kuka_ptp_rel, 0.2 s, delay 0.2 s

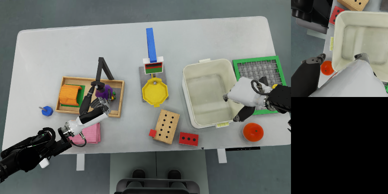R joints 122 -62 -51 105 -91 12 14, 341 -262 132, -18 9 -98, 95 28 -15, 60, tips 42 85 228, 50 164 224, 11 109 168, -6 123 161, -22 138 155. L joints -35 50 -6 -88 -115 -12 40, 421 198 108, 98 -21 4, -21 -98 6, 49, tips -42 88 230, -53 156 229, -16 105 170, 1 120 164, 17 134 159. Camera 160 -10 869, 29 5 -96, 1 -100 -5

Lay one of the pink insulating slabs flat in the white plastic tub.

R: GRIP(60.0)
L: PTP_REL {A1 -0.01, A2 2.49, A3 1.70, A4 -1.71, A5 7.49, A6 -4.11, A7 -2.95}
L: GRIP(69.4)
L: SET_thumb({thumb_x -4.1, thumb_y -4.5, thumb_z 0.5})
L: SET_index({index_x -3.7, index_y 4.3, index_z -1.5})
